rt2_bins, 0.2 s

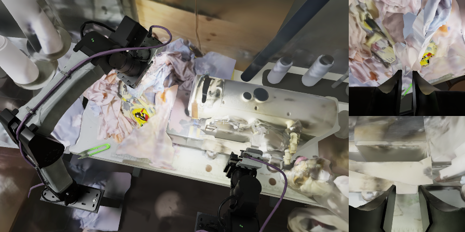R 241 -267 96, 96 0 -29, 0 -100 0, 36. L 376 112 228, 42 -14 -90, -48 -87 -9, 15. Camera 7 -95 867, 39 9 -91, 21 -98 0

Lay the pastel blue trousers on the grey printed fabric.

0 124 128 127 128 129 128 169 123 132 140 125 122 134 255
